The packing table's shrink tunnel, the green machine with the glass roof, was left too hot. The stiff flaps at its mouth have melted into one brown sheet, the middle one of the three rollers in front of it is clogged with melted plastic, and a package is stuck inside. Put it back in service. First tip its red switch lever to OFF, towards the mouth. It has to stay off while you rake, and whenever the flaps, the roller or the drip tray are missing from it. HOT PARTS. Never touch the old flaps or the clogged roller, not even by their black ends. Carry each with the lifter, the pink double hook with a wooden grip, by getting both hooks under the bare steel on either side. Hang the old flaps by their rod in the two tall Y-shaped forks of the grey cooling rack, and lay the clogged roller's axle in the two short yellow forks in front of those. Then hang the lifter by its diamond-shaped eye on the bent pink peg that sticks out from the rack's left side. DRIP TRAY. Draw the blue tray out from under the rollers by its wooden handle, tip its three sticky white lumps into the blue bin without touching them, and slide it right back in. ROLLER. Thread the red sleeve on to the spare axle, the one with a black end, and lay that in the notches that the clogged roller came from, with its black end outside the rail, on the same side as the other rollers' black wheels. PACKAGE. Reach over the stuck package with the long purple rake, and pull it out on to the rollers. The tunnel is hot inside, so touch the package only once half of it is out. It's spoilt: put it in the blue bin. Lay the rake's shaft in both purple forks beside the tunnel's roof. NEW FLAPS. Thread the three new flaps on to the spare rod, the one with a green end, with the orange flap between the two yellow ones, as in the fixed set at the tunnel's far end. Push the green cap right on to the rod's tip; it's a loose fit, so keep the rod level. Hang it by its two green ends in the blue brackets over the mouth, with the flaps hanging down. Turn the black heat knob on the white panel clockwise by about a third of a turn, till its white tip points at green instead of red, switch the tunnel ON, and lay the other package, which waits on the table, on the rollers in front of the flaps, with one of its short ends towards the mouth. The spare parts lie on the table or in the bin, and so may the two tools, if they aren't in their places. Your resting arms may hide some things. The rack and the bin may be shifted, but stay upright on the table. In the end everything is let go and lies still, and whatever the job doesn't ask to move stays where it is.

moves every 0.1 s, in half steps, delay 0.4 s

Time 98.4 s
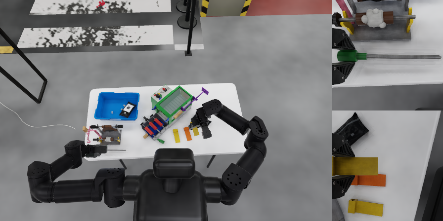C562 R546815383497598520403502474035e608731328 L381836350501594533498533406024e370712274

R368504457525504511490 L626432549487494494490
R388506461515500508490 L623430552488492496490
R427506478508500504490 L622432550488492496490
R450504483 L623432552490494495490
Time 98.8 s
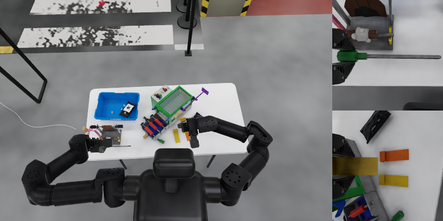C562 R528800382494588547402503481035e611734323 L392823352499596527502527404024e370708272

R479502494 L619432549488494496490
R493502498 L621432548488492496490e562576618
L607442543488492496490e566546611
L594452534490492495490
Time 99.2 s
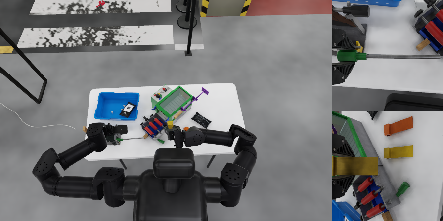C562 R505800376490580559401500483035e599746326 L419810360501599513509513401024e373723289

Re501486508 L557464527493494498490
Re501484510 L536474520
L512488511e509480520
L504494505e501482508
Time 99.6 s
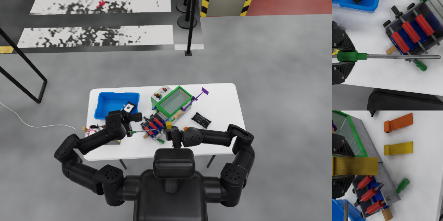C562 R503800375490580559401500483035e597746327 L442798368503600503515503401024e384735310

L497494505
L499496503
hold
hold
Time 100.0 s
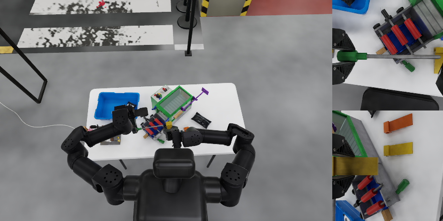C562 R504800375490580559401500483035e597745328 L449795371504600501516500401024e389734318

hold
hold
hold
hold
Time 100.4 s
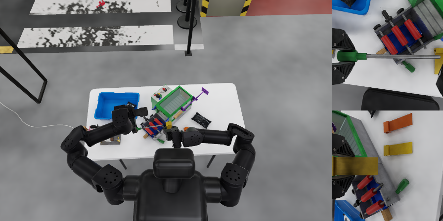C562 R504800375490580559401500483035e597745328 L449794371504600501516500401024e389733319

R490502495
R482504491
R476506491
R479506494
R480504496
R480502498
R478502497e479494513
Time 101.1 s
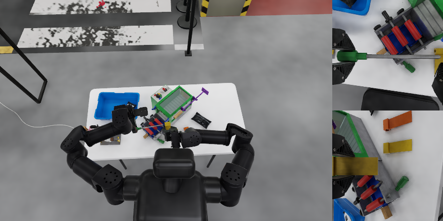C562 R502800374490580559401500483035e596745329 L448794371504600501517500401024e389733319

R478502497e478490516
R473502496
R469502496
R467500496
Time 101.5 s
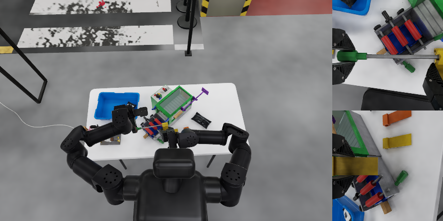C562 R498801373490580559401500483035e592747330 L448794371504600501517500401024e389733319

R467500496
R469502496
R469502496e468488517
R473502496e472484516
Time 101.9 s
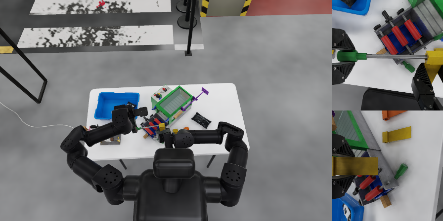C562 R492801372490580559401500483035e587746333 L449794371504600501517500401024e389733319

R476500497
R487500498
R496500499
hold
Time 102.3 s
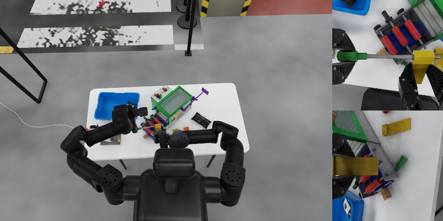C562 R485801371490580559401500483035e580746335 L449794371504600501517500401024e389733319

hold
R501502502500502500520
R501500502500502500520
R500500500500500500517
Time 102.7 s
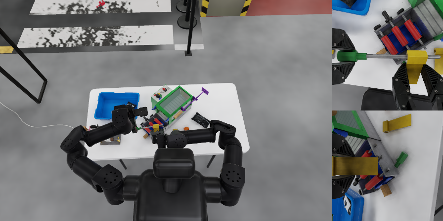C562 R483801371490580559401500483035e578745336 L448794371504600501517500401024e389733319

R500502500500500500507
R501490491e501480510
R503478482e502472514
R508456472
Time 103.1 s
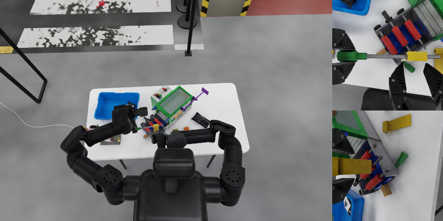C562 R483801371490580559401500484050e577745336 L448794371504600501517500401024e389733319

R511446463
R529472480494498500500
R547504501489498499500e551462502
R585536529484500495500e580456493
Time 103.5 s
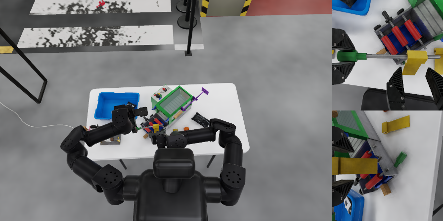C562 R483799369490580559401500484054e577742337 L448794371504600501517500401024e389733319

R607552536479496494500
R628564548474498492505
R632568549472500492505
R633568553472500492506
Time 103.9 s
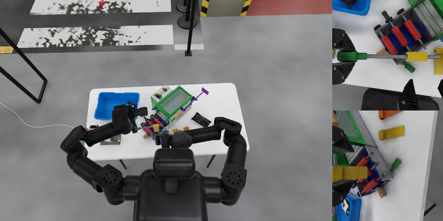C562 R490796365490584553402500482054e585737337 L448794371504600501517500401024e389733319

R632570549472500492500
R618560545477500493500
R604554539479500494500e505500496
R570536527486500496500e498506501
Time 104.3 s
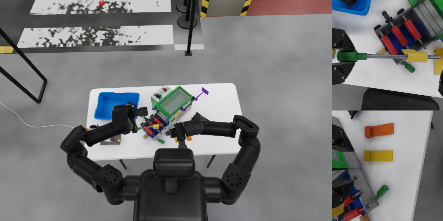C562 R513809372492593535402500478058e600731333 L448794371504600501517500401024e389733319

R542522520492502496500
R515508508
R506502504
hold
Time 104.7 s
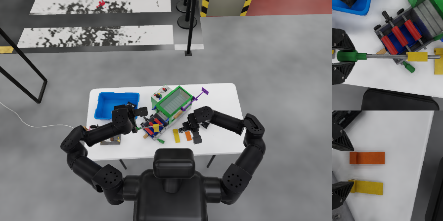C562 R535821379495598519403500476061e605728331 L448794371504600501517500401024e389733319

hold
R499512503
R499526503
R499558503
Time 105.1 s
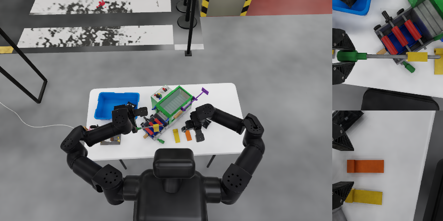C562 R539823381497598517403501477061e604729331 L448794371504600501517500401024e389733319

R499580504
R500580500
R498568501
R499550503
R501538502
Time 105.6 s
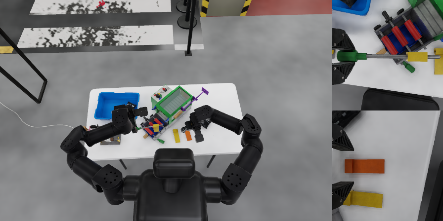C562 R538830383496598518403500476061e602731332 L448794371504600501517500401024e389733319

R501520502
R500508500
hold
hold
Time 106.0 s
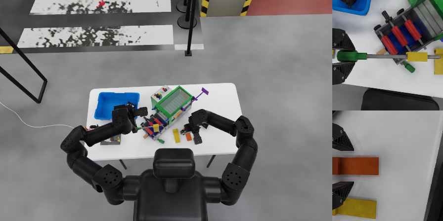C562 R538842383496598517403501476061e597736333 L448794371504600501517500401024e389733319

hold
R499502498498500501463
R499500498498500501463
R499500498500500500471
R500500500500500500488
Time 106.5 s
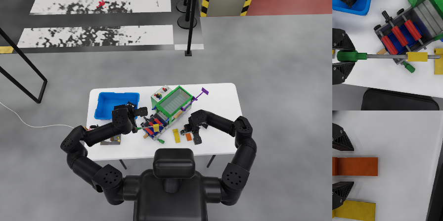C562 R538844384497598517403501477061e596737333 L448794371504600501517500401024e389733319

R500500500500500500489
R502500499500500500489
R500486500
R500472500
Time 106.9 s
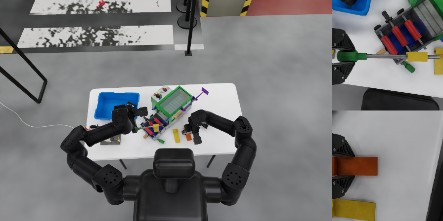C562 R538844383496599517403500477035e596737333 L448794371504600501517500401024e389733319

R495440497
R494416494504500501490
R479406461516502505490
R465410427525504506490
R440408408528502510490
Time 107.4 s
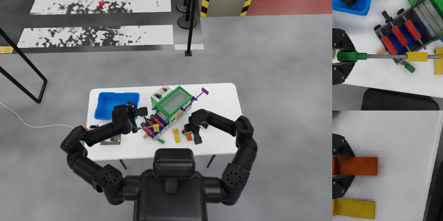C562 R538842383497599516403501477035e597736333 L448794371504600501517500401024e389733319

R424402422533502510490
R405400473533502510490
R395406514533502510490e458532525
R396422535526502508490e438532535
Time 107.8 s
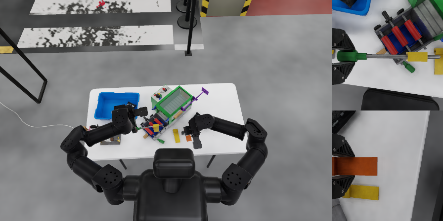C562 R534823374496596529402502480035e609732326 L448794371504600501517500401024e389733319

R403446524517500507490
R429470515510500505490
R453488503
R479496501
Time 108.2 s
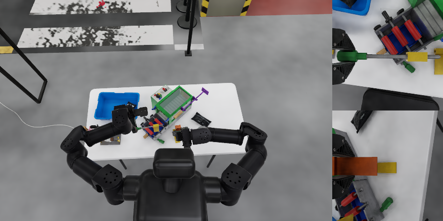C562 R517804371493586551401501483035e607736326 L448794371504600501517500401024e389733319

R492498501
hold
hold
R492504501
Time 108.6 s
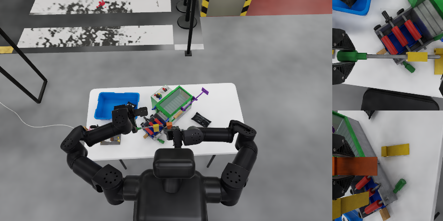C562 R504799373490582556401500483035e598739331 L448794371504600501517500401024e389733319

R482506497
R477506493
R477504495
R480502496
R480502496
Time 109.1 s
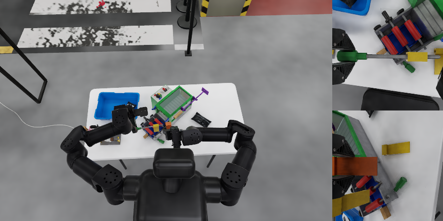C562 R503799374490582556401499483035e596740331 L448794371504600501517500401024e389733319

R477500495
R475500496e480490515
R473500494e476488516
R469500496
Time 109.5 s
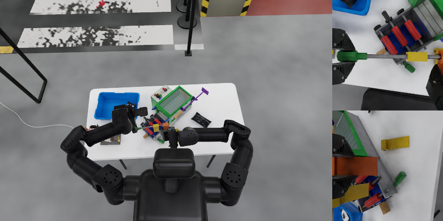C562 R498799373490582556401499483035e592741333 L448794371504600501517500401024e389733319

R466500494
R466500494
R468500494
R468500494e469488514
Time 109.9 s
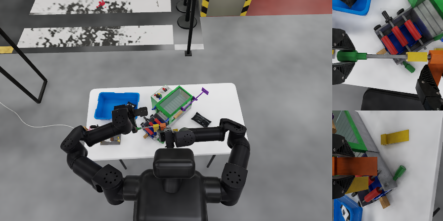C562 R493800372490582556401499484035e588740335 L448794371504600501517500401024e389733319

R471500495e473484515
R476498497
R487500500
R496500499
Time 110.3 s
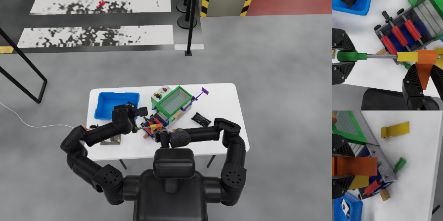C562 R488799371490582556401499483035e582741337 L448794371504600501517500401024e389733319

hold
hold
R500500500501500502520
R500500500501500502520
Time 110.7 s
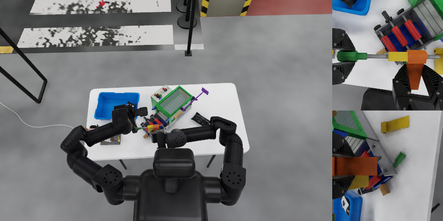C562 R483799370490582556401499483035e578739339 L448794371504600501517500401024e389733319

R500500500500500500517
R499500498500500500507e498484507
R501488491e499478509
R503474484
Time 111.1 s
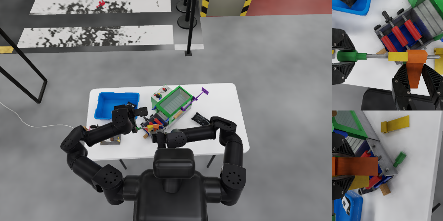C562 R483799370490582556401499484037e578739339 L448794371504600501517500401024e389733319

R506458473
R510446465
R522474482494500500500e521462508
R535512503487500498500e535460503
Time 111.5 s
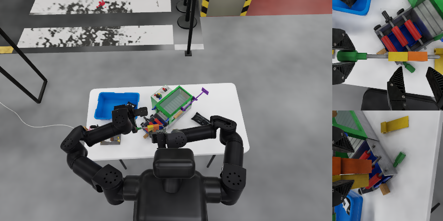C562 R483798369490582556401499484054e578737340 L448794371504600501517500401024e389733319

R567550531481500494500
R585576539473500494500
R603594550468504492506
R606598553465502490506
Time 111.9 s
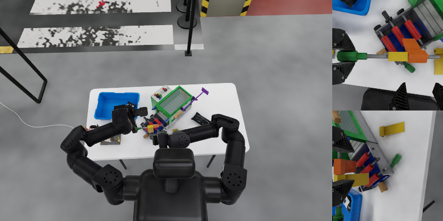C562 R485792363489584554402499483054e579734340 L448794371504600501517500401024e389733319

R599590550470502491507
R589578546474504492500
R559552531482504496500
R537532523491504497500
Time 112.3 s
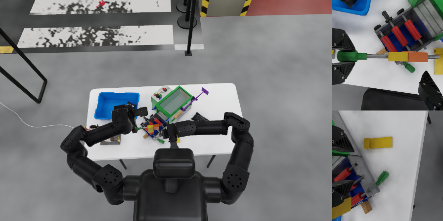C562 R502809369492594534402499480057e591730338 L448794371504600501517500401024e389733319

R514514510
R506504504
hold
hold
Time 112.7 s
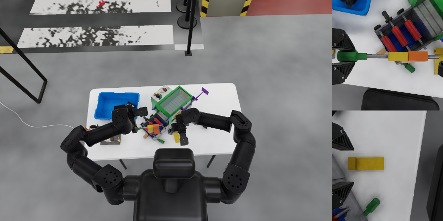C562 R516822376497598518402500481062e593729337 L448794371504600501517500401024e389733319

hold
hold
hold
R499514503
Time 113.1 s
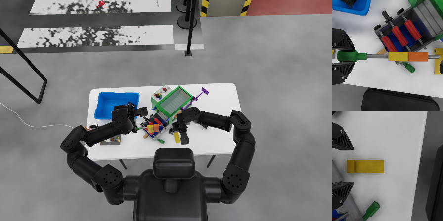C562 R518823377497598517402500482062e592729338 L448794371504600501517500401024e389733319

R499526503
R501556504
R499580504
R503582501
R503568501
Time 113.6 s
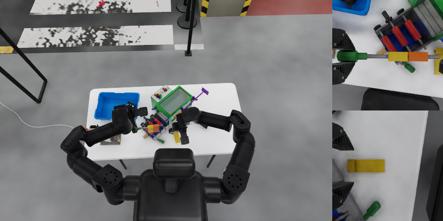C562 R517825378497598517402500482062e591729338 L448794371504600501517500401024e389733319

R501550504
R501540502
R502522499
R504508499
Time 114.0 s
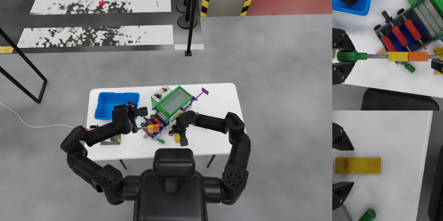C562 R517836379497598517402500482062e588734338 L448794371504600501517500401024e389733319

hold
hold
R500502500500500500462
R502502499500500500462
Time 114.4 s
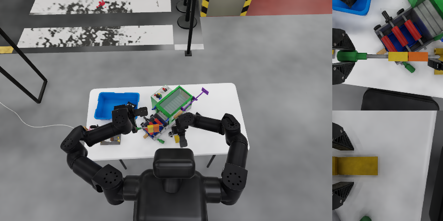C562 R517844380497598517402500482062e584737338 L448794371504600501517500401024e389733319

R500502500500498500470
R500502500500500500488
R502502499499500498489
R502500499499500498489
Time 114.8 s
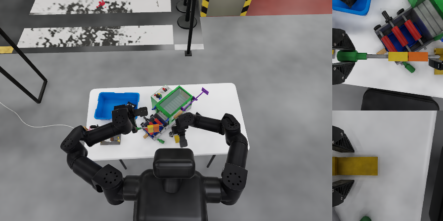C562 R517844380497598517402500482045e584737338 L448794371504600501517500401024e389733319

R502488499500500500489
R502476499
R499446498
R497420497503500501490
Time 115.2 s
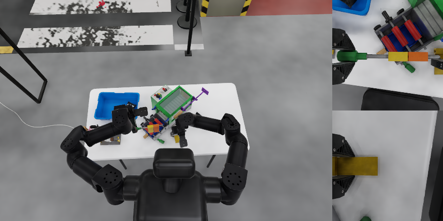C562 R517844380497598517402500482035e584737338 L448794371504600501517500401024e389733319

R501408470514500504490
R508406442523500507490
R502406423528498510490
R496402432532500508490
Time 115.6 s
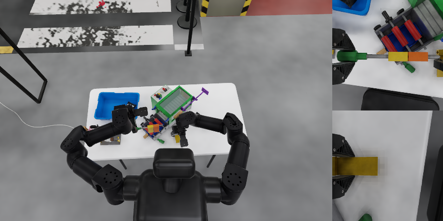C562 R518840378498599516402501482035e586736338 L448794371504600501517500401024e389733319

R471402476533500510490
R451402525535498510490e501508496
R439418544530500507490e473512515
R429438534520500508490
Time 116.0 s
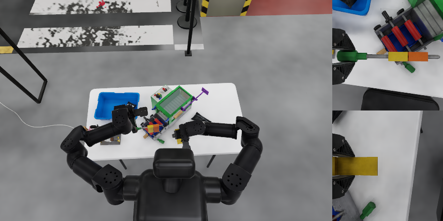C562 R520822371496595531401501483035e602731331 L448794371504600501517500401024e389733319

R442466515510498505490
R460482507
R482494502
R492496503
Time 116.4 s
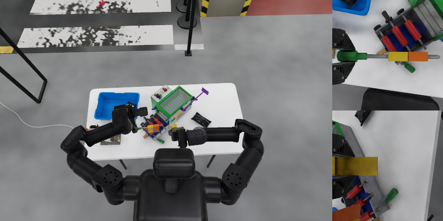C562 R511803372491584553401499483035e603732330 L448794371504600501517500401024e389733319

R499496504
R499496503
R499496503
R499496503
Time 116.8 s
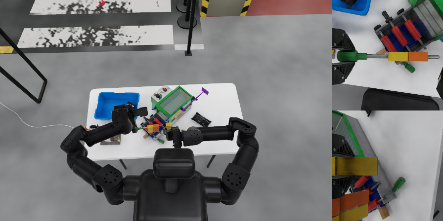C562 R504800373489582556402499483035e598733333 L448794371504600501517500401024e389733319

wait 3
R491498499
R482498496
R475500496
R477502495500502500490
R479502494
R479502494
R477502495
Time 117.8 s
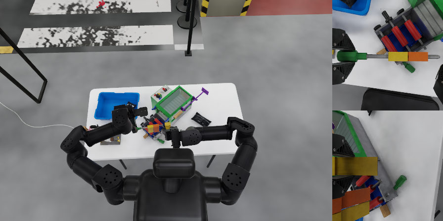C562 R501799373489582556401499483035e596734334 L448794371504600501517500401024e389733319

R475500494
R470500493
R468502494e471492514
R466502494e469490514
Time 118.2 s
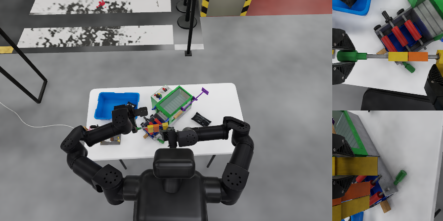C562 R497799373490582556401499484035e591735336 L448794371504600501517500401024e389733319

R468500494
R468500494
R468502494
R471502495
